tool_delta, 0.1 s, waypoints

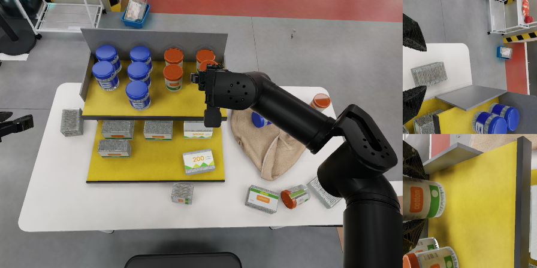R 62 655 550, -2 71 70, -100 0 -2, 60. L -482 629 354, 8 69 72, 99 1 -11, 55. Camera 866, 5 89 44, 100 -6 0

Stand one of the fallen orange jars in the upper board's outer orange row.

R511508512500500500460 L500501500500501502500
